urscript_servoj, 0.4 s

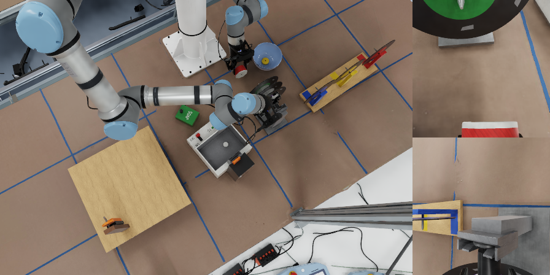R joints 38 -36 74 -50 126 81, 517 115 189, 0 56 -83, 3 -83 -56, 49. L joints -3 -111 -119 -90 -69 -81, 258 120 81, 39 -4 -92, -10 -100 0, 61. Camera 787 -377 1445, -22 13 -97, 50 86 0
servoj([0.6708, -0.6218, 1.2863, -0.8706, 2.1987, 1.4124]) # right
rq_move(111) # right
servoj([-0.0554, -1.9400, -2.0735, -1.5765, -1.1970, -1.4191]) # left
rq_move(79) # left

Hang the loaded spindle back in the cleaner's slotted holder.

rq_move(109) # right
servoj([-0.2576, -2.0159, -2.1333, -1.4346, -1.3281, -1.4106]) # left
rq_move(194) # left
